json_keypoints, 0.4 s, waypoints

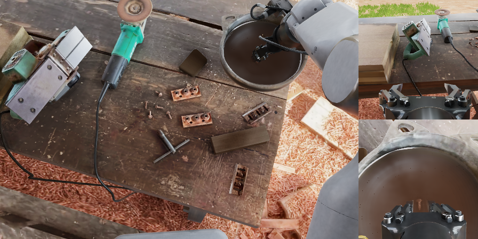R 665 -299 22, 29 17 -94, 50 -87 0, 27. L 300 442 145, 75 -31 -59, -40 -92 -1, 88. Camera 112 -33 861, 40 -2 -92, -6 -100 0
{"right": {"points": [630.3, -319.2, 135.5, 653.6, -278.6, 22.5, 676.9, -319.4, 22.4]}, "left": {"points": [209.9, 479.3, 215.2, 278.3, 392.2, 144.2, 321.0, 491.1, 145.8]}}

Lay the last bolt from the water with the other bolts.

{"right": {"points": [632.0, -316.5, 131.8, 662.0, -287.4, 18.9, 672.0, -304.7, 18.9]}}
